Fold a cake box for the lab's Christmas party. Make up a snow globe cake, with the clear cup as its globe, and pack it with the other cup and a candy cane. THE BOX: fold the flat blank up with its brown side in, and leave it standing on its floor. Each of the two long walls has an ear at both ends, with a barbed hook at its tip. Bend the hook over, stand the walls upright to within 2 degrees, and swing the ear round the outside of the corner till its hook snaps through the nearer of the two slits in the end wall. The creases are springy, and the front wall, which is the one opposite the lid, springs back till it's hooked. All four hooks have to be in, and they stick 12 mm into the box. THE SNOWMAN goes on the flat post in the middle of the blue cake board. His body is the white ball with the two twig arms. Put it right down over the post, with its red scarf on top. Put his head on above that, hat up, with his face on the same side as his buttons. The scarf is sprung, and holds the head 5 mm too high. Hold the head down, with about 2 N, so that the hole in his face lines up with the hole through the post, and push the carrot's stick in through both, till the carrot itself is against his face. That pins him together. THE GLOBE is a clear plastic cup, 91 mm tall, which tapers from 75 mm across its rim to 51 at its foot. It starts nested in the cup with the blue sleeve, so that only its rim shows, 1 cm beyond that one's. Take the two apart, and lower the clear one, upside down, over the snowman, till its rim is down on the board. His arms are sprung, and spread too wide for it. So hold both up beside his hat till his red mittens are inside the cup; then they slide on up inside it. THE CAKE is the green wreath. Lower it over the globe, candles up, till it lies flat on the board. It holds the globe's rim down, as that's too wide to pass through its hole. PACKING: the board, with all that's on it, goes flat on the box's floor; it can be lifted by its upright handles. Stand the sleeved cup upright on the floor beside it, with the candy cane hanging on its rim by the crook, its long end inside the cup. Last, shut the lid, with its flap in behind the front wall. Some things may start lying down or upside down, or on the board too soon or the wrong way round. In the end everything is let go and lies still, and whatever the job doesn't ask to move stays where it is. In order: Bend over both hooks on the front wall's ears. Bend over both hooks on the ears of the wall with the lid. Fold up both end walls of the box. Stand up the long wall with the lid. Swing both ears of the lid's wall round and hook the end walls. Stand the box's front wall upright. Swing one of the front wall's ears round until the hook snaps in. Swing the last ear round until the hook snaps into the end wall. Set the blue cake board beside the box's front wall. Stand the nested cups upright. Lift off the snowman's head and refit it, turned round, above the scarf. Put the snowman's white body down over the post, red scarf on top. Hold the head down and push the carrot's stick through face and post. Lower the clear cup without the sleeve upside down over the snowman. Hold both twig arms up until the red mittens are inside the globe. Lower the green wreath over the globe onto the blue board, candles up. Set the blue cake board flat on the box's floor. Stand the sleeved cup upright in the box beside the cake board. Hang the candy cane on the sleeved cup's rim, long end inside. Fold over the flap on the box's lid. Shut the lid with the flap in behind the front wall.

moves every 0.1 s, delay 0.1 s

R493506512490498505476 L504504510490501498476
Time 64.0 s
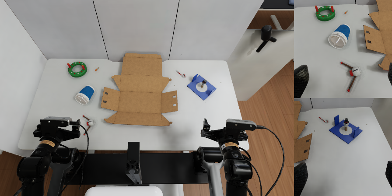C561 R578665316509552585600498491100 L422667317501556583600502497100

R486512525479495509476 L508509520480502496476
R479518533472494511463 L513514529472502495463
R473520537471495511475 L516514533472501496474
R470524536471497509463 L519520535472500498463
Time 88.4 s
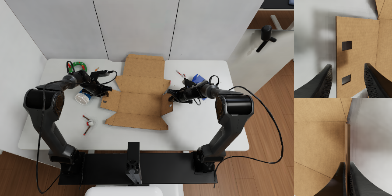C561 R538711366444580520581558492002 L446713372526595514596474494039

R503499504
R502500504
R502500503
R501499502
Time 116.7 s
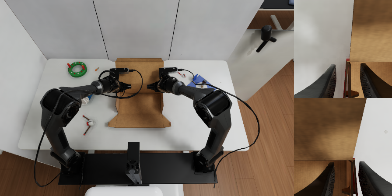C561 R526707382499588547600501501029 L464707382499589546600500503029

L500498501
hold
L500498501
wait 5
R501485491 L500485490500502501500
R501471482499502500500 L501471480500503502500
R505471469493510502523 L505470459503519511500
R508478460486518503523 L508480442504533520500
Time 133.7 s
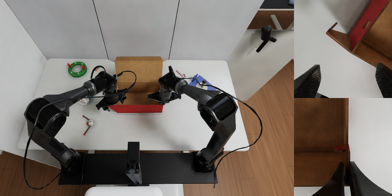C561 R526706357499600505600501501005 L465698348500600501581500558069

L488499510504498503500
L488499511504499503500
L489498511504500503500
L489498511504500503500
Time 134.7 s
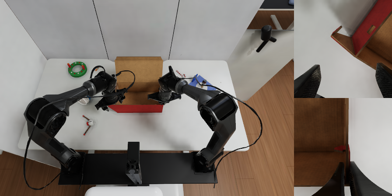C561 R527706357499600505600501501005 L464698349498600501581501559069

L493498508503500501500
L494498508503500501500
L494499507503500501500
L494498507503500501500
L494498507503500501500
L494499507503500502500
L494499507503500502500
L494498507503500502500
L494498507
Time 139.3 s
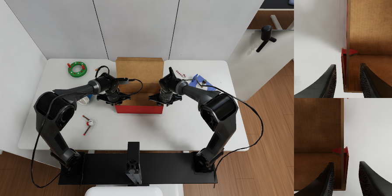C561 R528707355500600503600500499030 L465707356500600504600500502029

R496496503
R496495503
R496495503
R496495503
R496495503
R496495503
R496496503
R496496503
R497496503
R497496503
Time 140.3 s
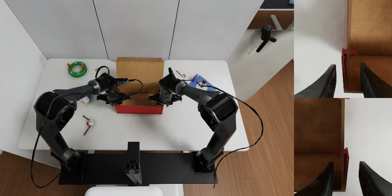C561 R528707355500600504600500500030 L465708356499600504600500502029

R497496503
R497496503
R498496503
R498496504
R498497503
R498497503
R498497503
R498497503
R498497503
R498497503
R498498503
R498498503
R499499502
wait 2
R501481503 L499482501501500500500
R503462505501502501500 L498464503502500499500
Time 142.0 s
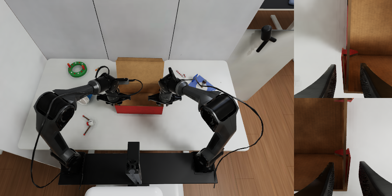C561 R527706356499600505600501500030 L465707356500600504600500502029

R523462527504511502500 L490455525513499498510
R544472544505519502500 L481454547522499498510
R564487553506525501500 L467459562529499500515
R573494552505527500500 L458462568532500502511
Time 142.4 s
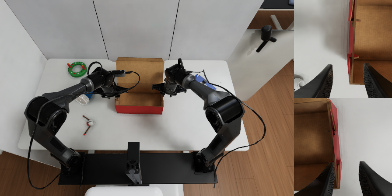C561 R537694369497599513598505483030 L460694366501598522600498503042

R580502543504527499495 L449462564533501505517
R583506538503527499495 L444463558533502507513
R587510528502526498500 L437464548532505511522
R589513521501526498500 L433464541532508514516
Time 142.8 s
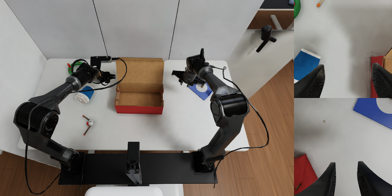C561 R563694382503598518589505455026 L442683385496584555600503502066

R590517509500526498500 L434475524528513517526
R590520501498526498500 L439485510525516518520
R575528495497521499500 L448506491518519519518
R560535493497517499500 L456521478513520518509
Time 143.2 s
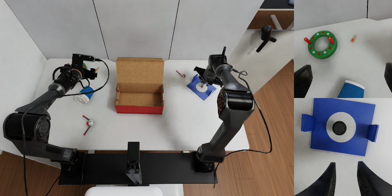C561 R592700384510598515573503432026 L419679390493564576597522491095

R534527495498510500500 L471539466505520514505
R516518496498505500500 L481550459501518511500
R505510496 L496558456494514503500
R501507497 L505563455490513498500
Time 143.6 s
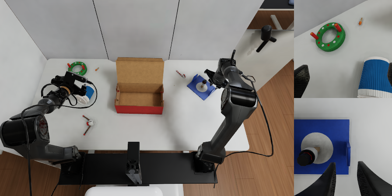C561 R600705384512598514568502427026 L411694376500563578589534472099

R500507497 L510560469488509495500
R500507497 L512554482489507494500
R500507497 L508533495494503496500
R500507497 L503516499498501497500
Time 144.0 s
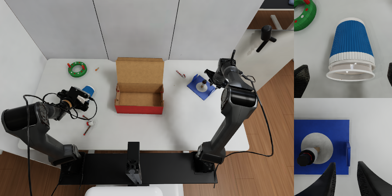C561 R600705384512598514568502426026 L415712367511572568587526459099

R500506497 L500505501
R500504497 L500503500
R500502498 L500503500
L500504499
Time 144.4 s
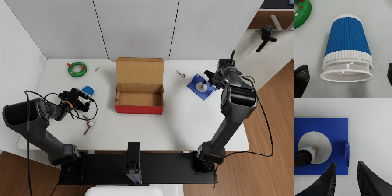C561 R600706383512599512567501426026 L415712368511571569588525459099

L500504499
L500504499
L500503499
L500504499
L500504499
L500503499
L500503499
R503514502 L502512511
R506529504500501500500 L503521522498499500500
R506533504 L503522525
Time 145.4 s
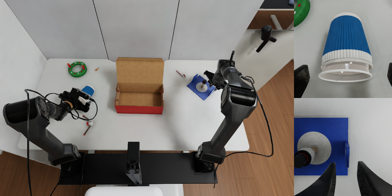C561 R601710384512599512567501426026 L415715369512573567588524459099

R506529503 L502517523
R504516502 L501510515
R502506502 L501505509
R501501501501501500494 L500501506501499499494
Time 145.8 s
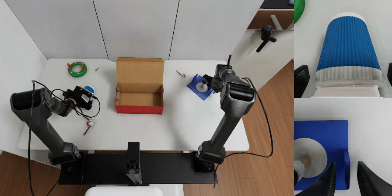C561 R602717384512599512567501426026 L415720374511573567588525459099

R501501500500501500494 L501501504501500499494
R501501500500500500488 L501501504501500499488
R501500500500500500489 L500501504501499499488
R500500500500500500491 L500501503500499499488
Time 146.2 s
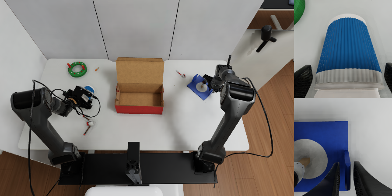C561 R602717384512599512566501425011 L416720374511573568588525459085

R501500500500500500494 L500501503500499499488
R501500500500500500495 L500501503500499499488
R501500500500500500495 L500501503500499499488
R500500500500500500496 L500501503500499499488
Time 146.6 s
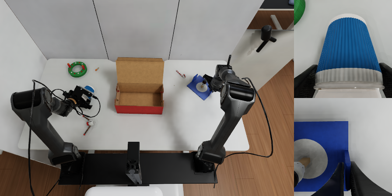C561 R602717384512599512567501425006 L416720374511573568588525459073

L500501503500499499494
R500501500500500500504 L500501502500499499494
R501500500 L500501502500500499494
L500501501500500500504
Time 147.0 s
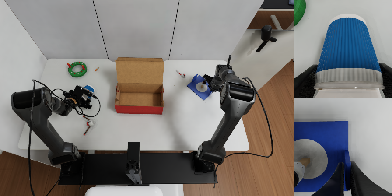C561 R602717384512599512567501425006 L415720375511573568588524459073

hold
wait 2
R497485498499497500500 L501483500
R494470496499493500500 L501465500
R474469485496470500500 L501462506499513517500
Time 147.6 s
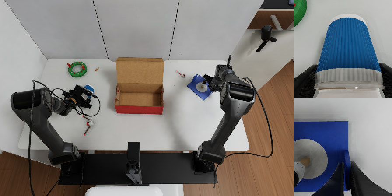C561 R602716383512599511568500427006 L415716375511573568589524460073

R455473477494449501500 L502468511498526534500
R442482468493433502500 L500480513494538550500
R436489462492427502500 L497488512492542558500
R439491458494426502500 L494492508489544559500
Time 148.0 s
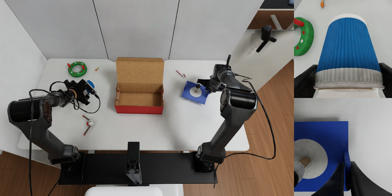C561 R588709374504599510598498480006 L417708380502579561552551432073

R443491456496426503500 L493493506486544559500
R447492453498426504500 L493494503482544558500
R449493450499426504500 L493495500477543559500
R452495447501426505500 L491494497474541559500
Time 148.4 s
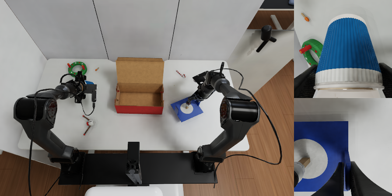C561 R571707359494600505581502559006 L417706383479583552476548415073

R454497445502426506500 L488491497473541560500
R453498449503433506500 L488503497480528544500
R450498454503440506500 L489516498488516527500
R436498470502462505500 L492515499495506512500
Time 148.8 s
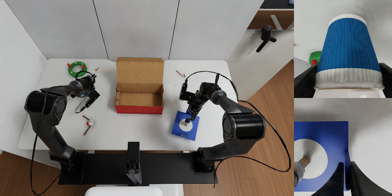C561 R558707343486599500516502599006 L416707383457579544432505427073

R425498484501480504500 L494507499499502506500
R416497494500494503500 L495501497499500504500
R413497500500501503500 L495500497500500503500
R412496502501503503500 L495500496499500503500
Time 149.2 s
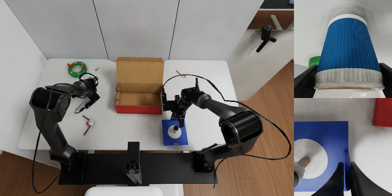C561 R533708338484599497497503600006 L416709383456578545431502428073

R413497502501502502500 L494500496
R414497501 L495500496
R415498500 L495500496
R440508499 L495500496
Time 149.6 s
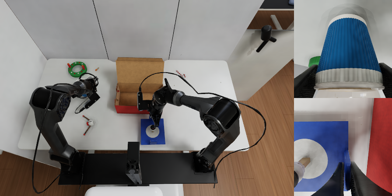C561 R505708339483599499498501600006 L416709383456578545431502428073

R466518498 L495500496
R487516497 L495500496
R493507499 L495499497
R495499500 L496499498
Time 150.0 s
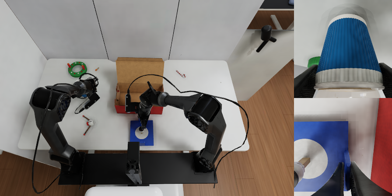C561 R498714338485599498498502600006 L415709383455578544431501428073

R495497500 L498499499
R496497499
R496497499
R496497499
R496497499
R496497499
R496497499
R496497499
R496497499
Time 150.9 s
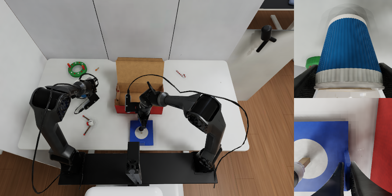C561 R498714338484599498498502600006 L414709382454577544431500428073

R496497499
R496497499
R497497500
R498498501
R499498501
